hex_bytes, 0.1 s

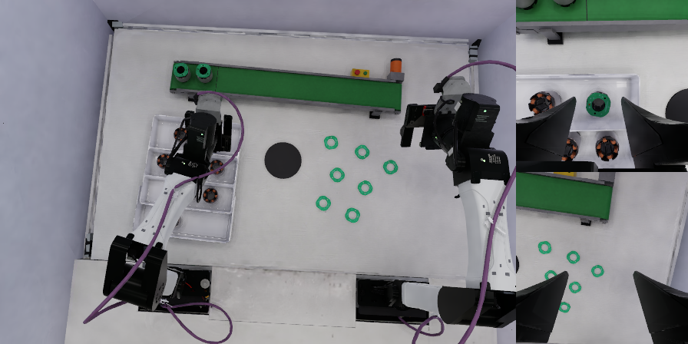R 397 855 239, -1 78 63, 100 -2 4, 93. L -124 977 267, 10 69 72, 99 -2 -13, 66. Camera 1064, 0 99 15, 100 0 0

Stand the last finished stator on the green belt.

8008008008008008000007DC80281B8027DF8044C2
